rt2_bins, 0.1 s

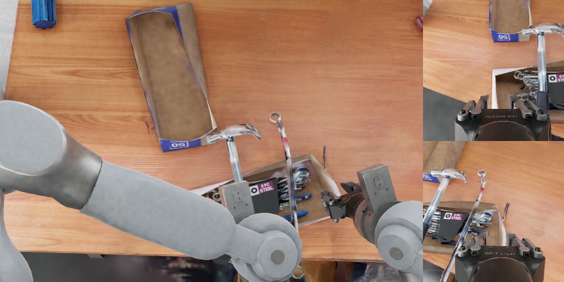R 426 -223 103, 47 19 -86, 36 -93 0, 36. L 356 13 105, 31 30 -90, 30 -93 -21, 37. Camera 113 -12 1240, 33 1 -94, 3 -100 0

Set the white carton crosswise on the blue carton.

0 132 130 119 128 128 128 165 131 131 119 132 130 128 165
